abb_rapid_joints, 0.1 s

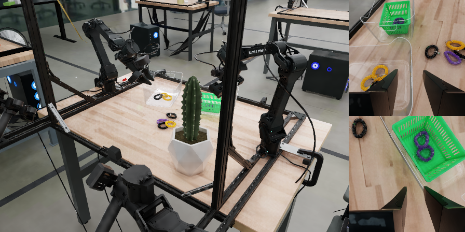R joints -24 82 59 -45 -4 -16, 125 -167 129, 10 39 -91, 99 -16 4, 23. L joints -8 60 36 -26 -26 -20, 29 176 146, 34 -65 -68, -92 -38 -10, 33. Camera -941 -711 695, 69 53 -50, 61 -80 0
T_ROB_R: MoveAbsJ [-24.4,82.2,59.3,-44.6,-4.0,-15.5], vmax, fine, tool0;
T_ROB_R: g_MoveTo 23.3;
T_ROB_L: MoveAbsJ [-8.3,59.6,36.0,-25.7,-26.0,-19.6], vmax, fine, tool0;
T_ROB_L: g_MoveTo 33.3;

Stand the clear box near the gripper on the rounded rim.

T_ROB_R: MoveAbsJ [-24.5,72.7,52.0,-43.6,-3.3,-12.0], vmax, fine, tool0;
T_ROB_R: g_MoveTo 24.1;
T_ROB_L: g_MoveTo 34.4;
